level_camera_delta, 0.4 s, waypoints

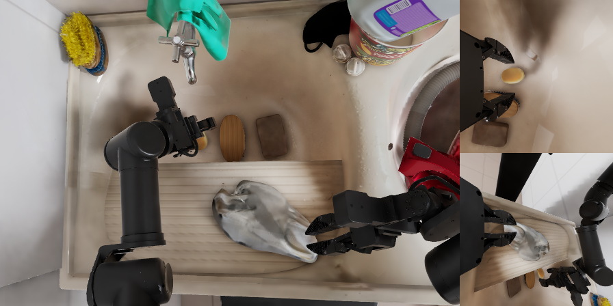R 30 810 -85, -68 68 -27, -8 30 95, 19. L -270 1045 168, -6 99 16, 93 0 36, 81. Camera 850, -16 98 10, 99 16 0

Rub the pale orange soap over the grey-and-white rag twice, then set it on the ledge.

R500500500500500500501 L497501499500500501499
